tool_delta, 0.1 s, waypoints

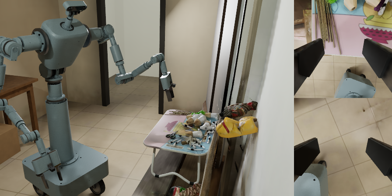R -555 1058 1436, 28 94 -20, -63 2 -78, 88. L 173 710 1951, 25 97 -7, -27 1 -96, 70. Base. Camera 855, 0 34 94, 100 0 0

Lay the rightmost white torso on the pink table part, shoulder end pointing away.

R499500500500500500500 L500500500501501500499 B505501495
